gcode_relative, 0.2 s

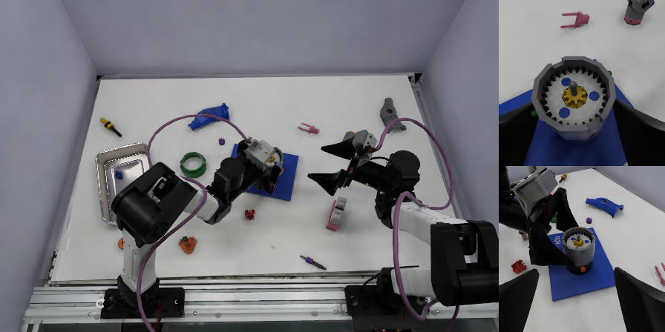R 306 -144 181, 47 88 0, 88 -47 1, 86. L 364 -21 75, 72 -67 -19, -68 -73 -1, 82. Camera -155 47 969, 50 -1 -87, -1 -100 1

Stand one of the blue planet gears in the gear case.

T1 G91 G1 X0.0 Y0.0 Z0.0 A0.0 B0.0 C0.0 S86.2
T2 G91 G1 X0.0 Y0.0 Z0.0 A0.0 B0.0 C0.2 S81.7
